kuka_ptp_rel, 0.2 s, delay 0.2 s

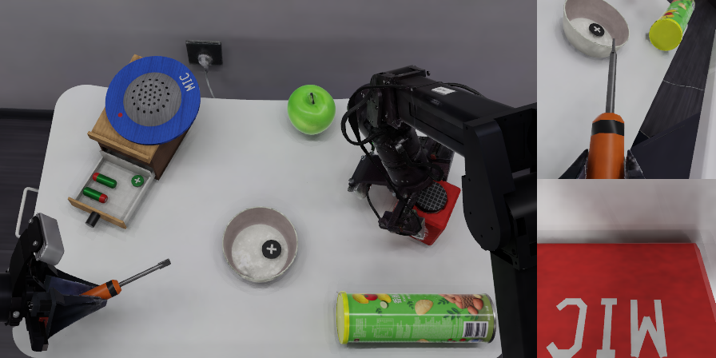R joints 18 137 97 -71 22 -40, 354 -261 41, -25 -46 -85, 88 -47 -1, 86. L joints 16 87 29 -40 61 69, 199 206 125, 15 -86 -49, -78 -41 48, 20. Camera 7 0 865, 43 -2 -90, 0 -100 2

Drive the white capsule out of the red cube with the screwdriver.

R: PTP_REL {A1 -1.81, A2 -6.34, A3 -4.11, A4 3.69, A5 -4.87, A6 -3.13}
R: GRIP(86.9)
L: GRIP(0.0)
